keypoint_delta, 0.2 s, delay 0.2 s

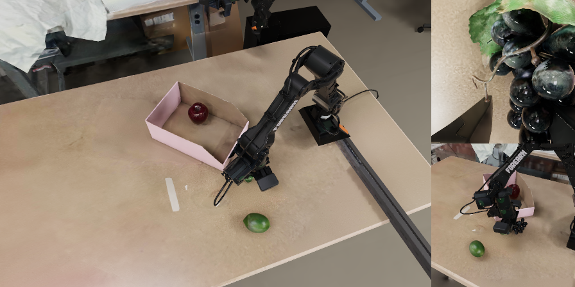R 144 836 417, 16 96 23, -39 -15 91, 34. Camera 878, 0 85 52, 100 0 0

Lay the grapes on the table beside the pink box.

R488489492518495504514494512
